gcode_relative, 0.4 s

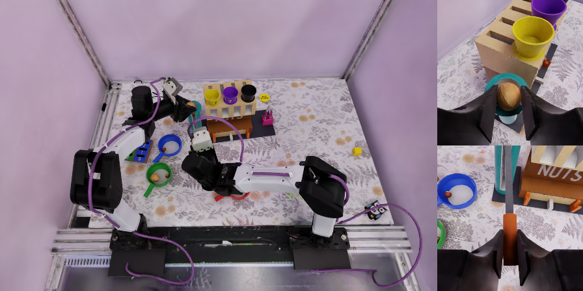R 267 81 165, 91 19 -36, 25 -96 11, 18. L 429 132 219, 58 -80 -19, -81 -59 1, 30. Camera -180 15 967, 50 2 -86, 0 -100 -2

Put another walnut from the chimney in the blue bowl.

T1 G91 G1 X0.0 Y0.0 Z0.0 A0.0 B0.0 C0.0 S0.0
T2 G91 G1 X-20.4 Y1.8 Z22.4 A3.1 B2.0 C-2.4 S0.0
